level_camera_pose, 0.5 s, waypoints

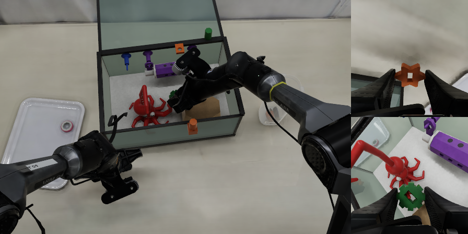R -5 727 376, -63 77 11, 54 34 77, 41. L -173 800 209, -6 99 12, -93 -1 -36, 47. Camera 852, -1 92 40, 100 1 0
R499682344437577511554534577041 L457700302494599512407499464047

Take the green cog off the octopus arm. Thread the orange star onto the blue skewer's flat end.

R501678344436576511553534577000 L457700303494599513406499465002
